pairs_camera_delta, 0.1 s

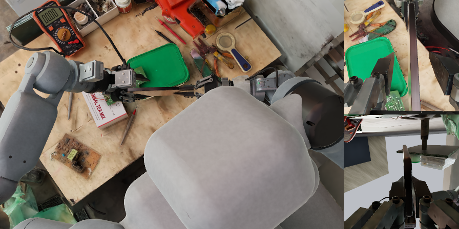R 13 -65 1217, -100 4 2, 4 99 -15, 9. L -68 -71 1168, 71 8 71, 4 99 -15, 43. Camera 1368, 0 -15 -99

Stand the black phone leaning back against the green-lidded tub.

R: position x=-1 y=+0 z=-2 rotation rx=+0.1 ry=-0.3 rz=+0.0 grip=-9 | L: position x=+0 y=+1 z=+1 rotation rx=+0.0 ry=-0.2 rz=+0.1 grip=-1
